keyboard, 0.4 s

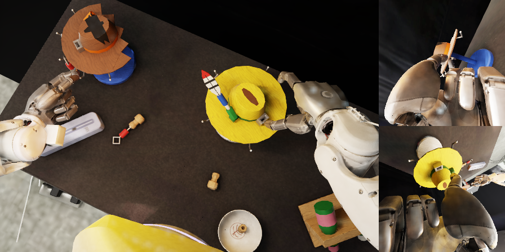R 205 718 209, -32 94 12, -37 -1 -93, 93, tips -56 -42 196, -59 -151 200, -22 -78 100, -2 -81 93, 16 -87 81. L -284 787 308, 82 -10 57, -21 86 46, 7, tips -39 86 186, -37 105 190, -20 79 100, 0 81 94, 18 85 83. Camera 955, 0 98 22, 100 0 0

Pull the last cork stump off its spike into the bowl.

R> z2 L> a1 s8 q2 x1
